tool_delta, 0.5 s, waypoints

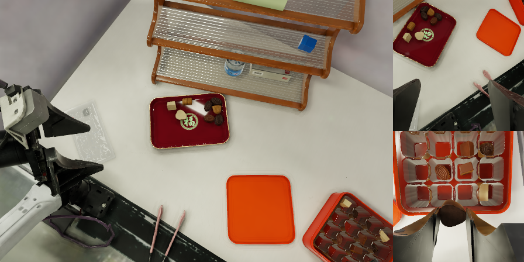R 370 649 -154, 45 74 50, 75 0 -66, 31. L -193 442 96, 84 44 33, 46 -24 -86, 86. Camera 761, 0 96 27, 100 0 0

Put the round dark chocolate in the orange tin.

R509514511504507496494 L500501500501499500500
